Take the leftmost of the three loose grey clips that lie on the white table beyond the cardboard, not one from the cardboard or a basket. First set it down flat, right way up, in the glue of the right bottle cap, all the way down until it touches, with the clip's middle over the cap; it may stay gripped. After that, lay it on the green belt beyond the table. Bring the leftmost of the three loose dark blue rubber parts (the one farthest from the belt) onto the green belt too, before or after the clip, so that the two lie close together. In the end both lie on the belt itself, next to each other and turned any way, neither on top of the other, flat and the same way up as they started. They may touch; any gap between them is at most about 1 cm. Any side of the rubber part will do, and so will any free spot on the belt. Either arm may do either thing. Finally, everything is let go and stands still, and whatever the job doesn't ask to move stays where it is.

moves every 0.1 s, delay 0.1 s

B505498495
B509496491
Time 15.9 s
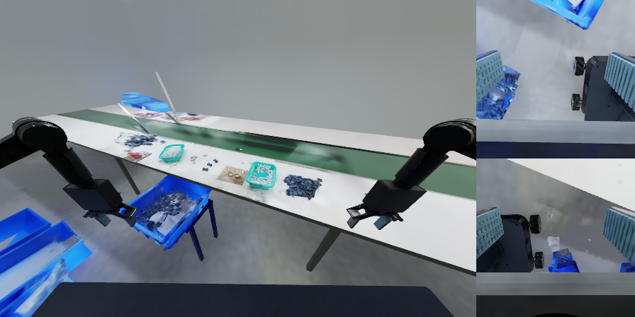C533 R612619318499600502600501496085 L394618318498600502600502499085 E500534

B514494488
B516492486
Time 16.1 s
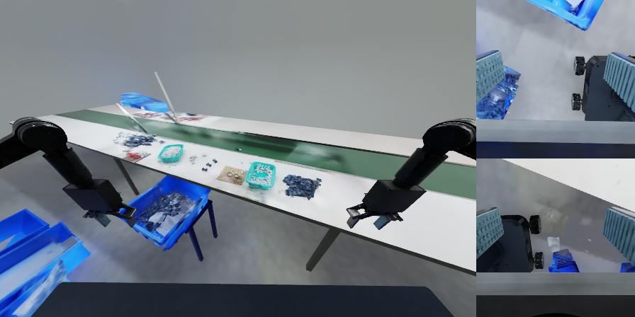C533 R611620317499600502600501495085 L393618319498600502600502498085 E500534

B517492485
B517492485
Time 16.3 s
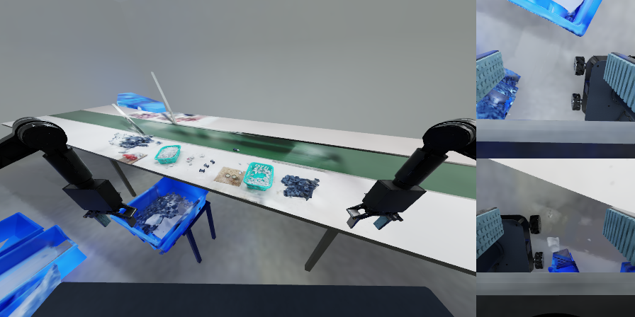C533 R612620317499600502600501495085 L393618320498600502600502498085 E500534

B517492485
B518492485
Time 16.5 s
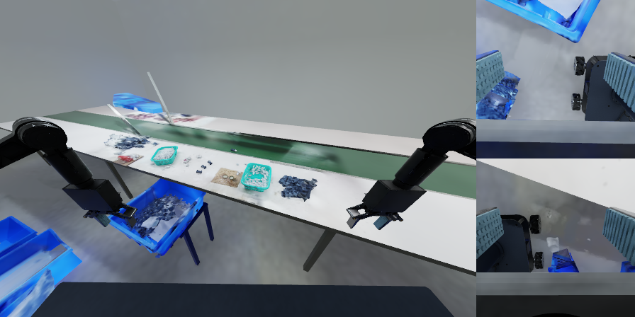C533 R612619317499600502600501495085 L393618319498600502600502498085 E500534

B518492485
B518491485
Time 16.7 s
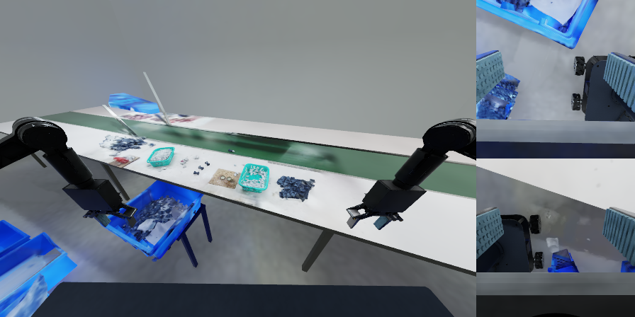C533 R611620319499600502600501495085 L393618321498600502600502498085 E500534

B517491485
B517491485
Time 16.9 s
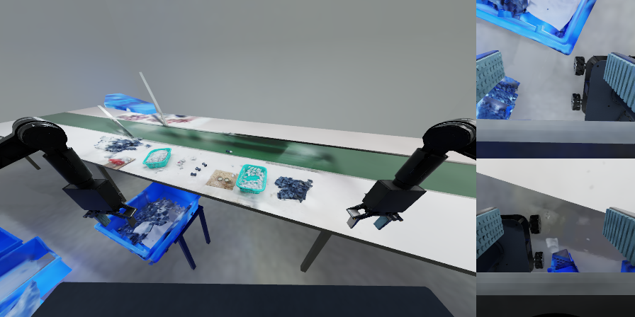C532 R613621316499600502600501494085 L394620321498600502600502497085 E500534

B517492485
B517492485
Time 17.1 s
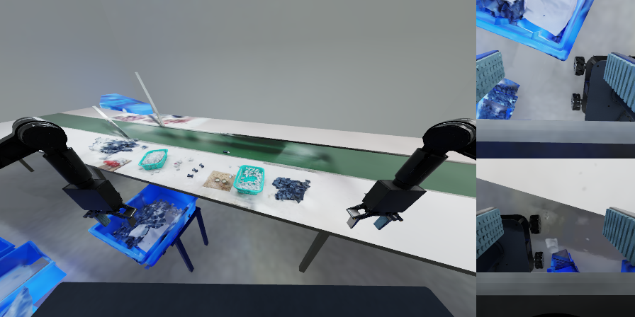C532 R610617315499600502600501494085 L391616320498600502600502497085 E500534

B517492485
B517492485
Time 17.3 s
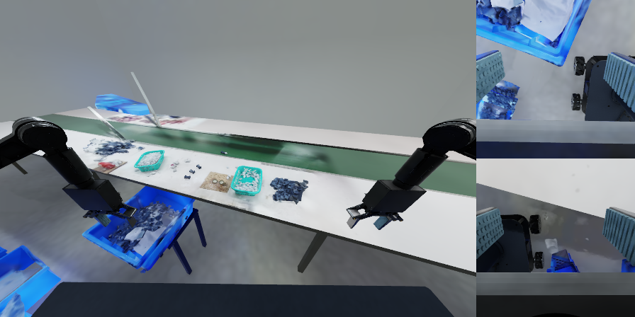C532 R615618317499600502600501495085 L396617319498600502600502499085 E500534

B518492485
B518492485
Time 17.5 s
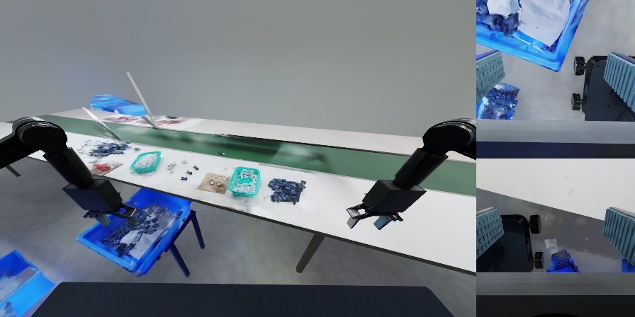C532 R610622321499600502600501495085 L392621323498600502600502499085 E500534

B518492485
B517492485
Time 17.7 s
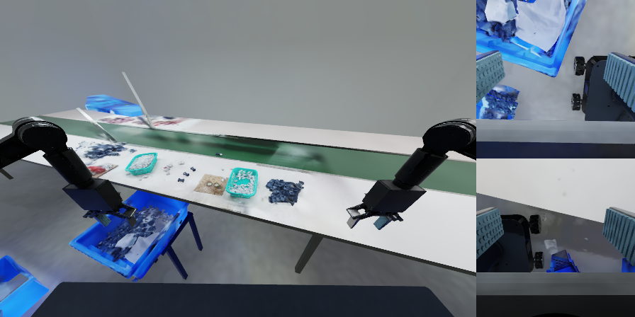C533 R609620321499600502600501496085 L390618321498600502600502499085 E500534

B517492485
B517492485
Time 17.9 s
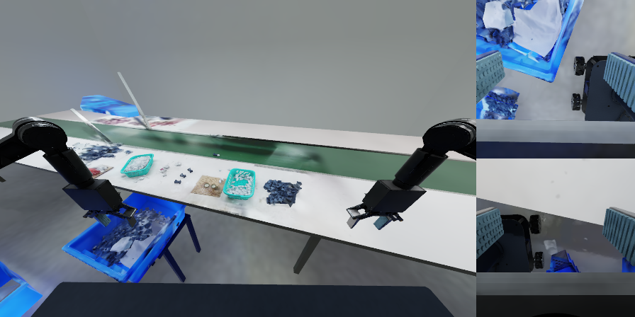C532 R615619316499600502600501494085 L396617321498600502600502497085 E500534

B517492485
B517492485
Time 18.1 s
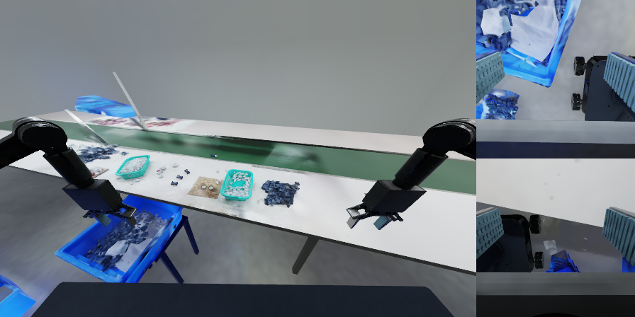C532 R614622316499600502600501494085 L396620321498600502600502497085 E500534

B517492485
B517492485
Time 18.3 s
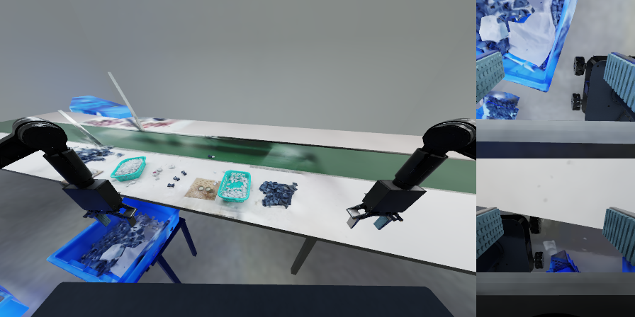C533 R613622318499600502600501495085 L394620320498600502600502499085 E500534

B518492485
B518492485
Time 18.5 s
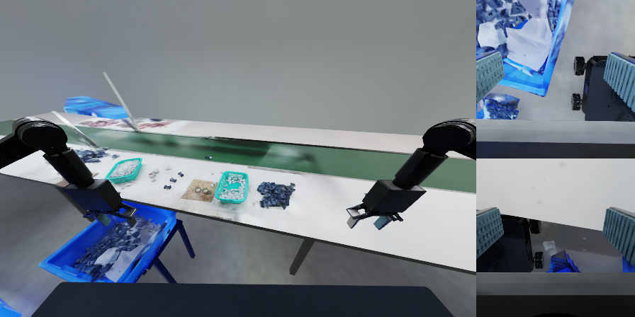C533 R612621317499600502600501494085 L393619322498600502600502497085 E500534

B518492485
B518492485
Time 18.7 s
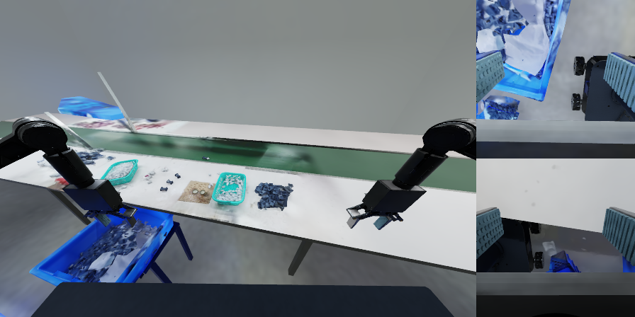C533 R610621319499600502600501495085 L391620321498600502600502499085 E500534

B517492485
B517492485
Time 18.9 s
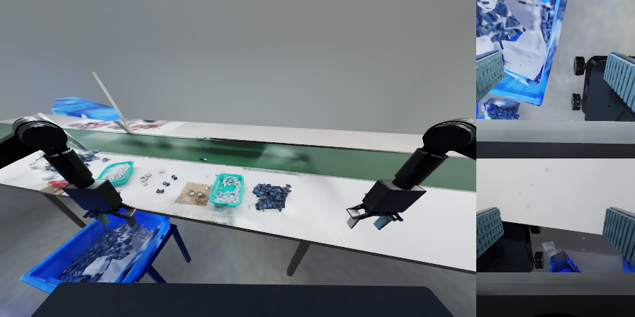C533 R612618315499600502600501495085 L393617319498600502600502498085 E500534

B517492485
B517492485
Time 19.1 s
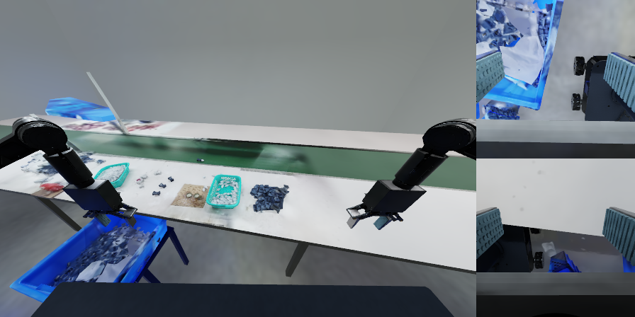C533 R612621318499600502600501495085 L394619320498600502600502498085 E500534

B517492485
B518492485
